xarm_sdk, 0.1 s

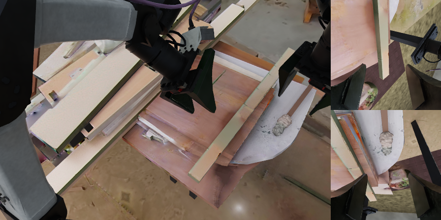R 317 -220 74, 5 2 -100, -62 -79 -4, 69. L 271 -9 91, -6 -73 -68, -43 -60 68, 67. Camera -79 5 551, 58 10 -81, 11 -99 -5
right.set_servo_cartesian([316.7, -220.0, 74.3, -177.5, -1.7, -38.2])
right.set_gripper_position(679)
left.set_servo_cartesian([270.6, -9.0, 91.1, 135.1, -15.9, -20.4])
left.set_gripper_position(656)

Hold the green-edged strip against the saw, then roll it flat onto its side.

right.set_servo_cartesian([322.7, -219.9, 100.8, -175.5, -5.2, -38.3])
right.set_gripper_position(689)
left.set_servo_cartesian([262.4, 0.8, 116.9, 136.7, -16.2, -20.8])
